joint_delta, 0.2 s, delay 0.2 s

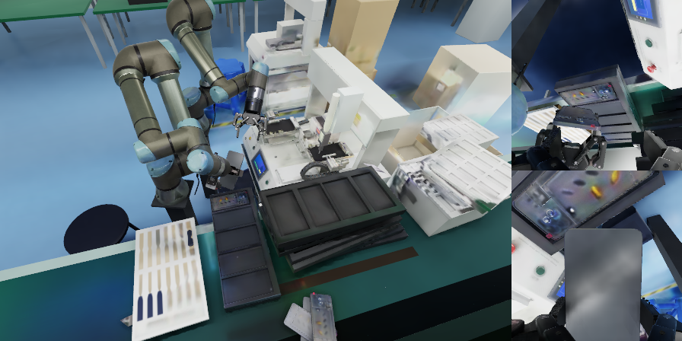R joints 32 -124 140 -80 -62 223, 286 -218 160, 19 59 -79, -95 31 0, 75. L joints 49 -92 127 -155 -129 44, 349 -105 244, -12 -72 -68, 99 -12 -5, 87. Camera 442 -916 963, -5 66 -75, 100 7 0

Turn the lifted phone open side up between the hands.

R500500500500500500460 L469549518435434580500
